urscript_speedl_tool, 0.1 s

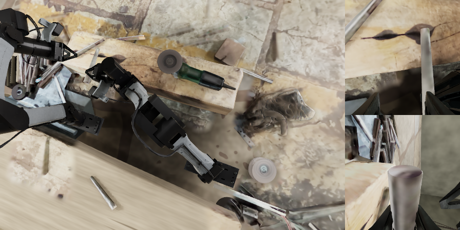R -425 775 270, -93 27 24, -26 -96 9, 21. L -481 716 331, 42 89 18, 88 -36 -30, 44. Camera 872, -10 99 12, 99 10 0

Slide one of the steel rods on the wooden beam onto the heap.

speedl(in_tool([0.000, 0.000, 0.000, 0.00, 0.00, 0.00]), a=5) # right
rq_move(255) # right
speedl(in_tool([0.007, 0.042, 0.009, -0.03, 0.00, -0.11]), a=5) # left
rq_move(141) # left
